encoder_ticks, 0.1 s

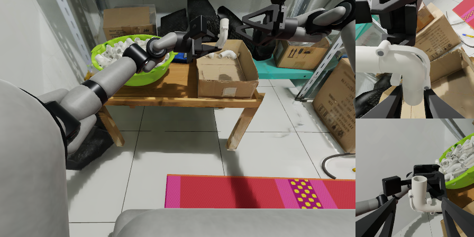R joints -43 30 -1 -79 54 67 -76, 600 -122 229, 8 100 5, 71 -2 -70, 55. L joints -43 26 -33 -83 14 -27 -49, 603 -61 172, 15 -98 -12, -71 -3 -70, 25. Torso joints 0. Base. Camera 66 59 399, 70 0 -72, 0 -100 0
1564,2395,2038,1145,2658,2806,1178,55,1563,2338,1670,1102,2210,1743,1495,25,0,0,0,2048

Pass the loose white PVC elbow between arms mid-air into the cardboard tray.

1556,2391,2032,1161,2653,2804,1164,55,1580,2316,1683,1126,2210,1707,1489,14,0,0,0,2048
